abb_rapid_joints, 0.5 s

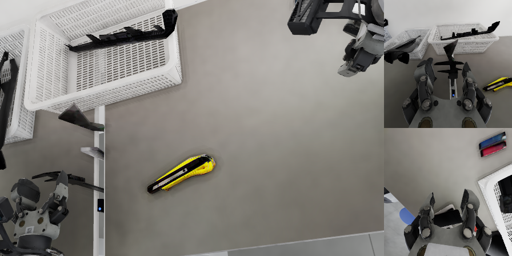R joints -16 -44 14 -75 -24 -43 56, 505 -214 131, 12 39 -91, 95 -31 0, 66. L joints 128 -37 -61 -122 31 51 49, 265 331 160, 96 23 -15, 23 -97 -4, 65. Camera 161 -207 727, 32 38 -87, 12 -93 -36
T_ROB_R: MoveAbsJ [-15.7,-43.8,14.0,-74.5,-24.0,-42.9,56.0], vmax, fine, tool0;
T_ROB_R: g_MoveTo 65.8;
T_ROB_L: MoveAbsJ [128.4,-36.8,-61.5,-122.4,31.2,50.8,49.3], vmax, fine, tool0;
T_ROB_L: g_MoveTo 65.1;

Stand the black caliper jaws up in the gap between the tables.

T_ROB_R: g_MoveTo 66.2;
T_ROB_L: MoveAbsJ [121.7,-44.7,-59.6,-110.3,36.2,44.3,44.4], vmax, fine, tool0;
T_ROB_L: g_MoveTo 24.7;
